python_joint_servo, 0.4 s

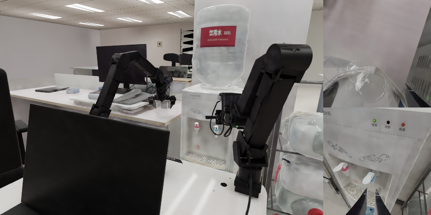R joints 30 67 8 44 9 0, 298 -162 114, 89 35 -29, 36 -93 1, 10. L joints -12 118 86 -28 -16 -26, 494 248 63, 48 17 -86, 33 -94 0, 87. Camera -551 -320 374, 85 47 -25, 48 -88 0
right.servo_j([0.515, 1.176, 0.147, 0.763, 0.150, 0.007])
right.gripper.move(0.010)
left.servo_j([-0.216, 2.060, 1.505, -0.495, -0.286, -0.458])
left.gripper.move(0.087)

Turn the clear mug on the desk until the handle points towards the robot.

right.gripper.move(0.009)
left.servo_j([-0.156, 2.301, 2.044, -1.124, -0.097, -0.463])
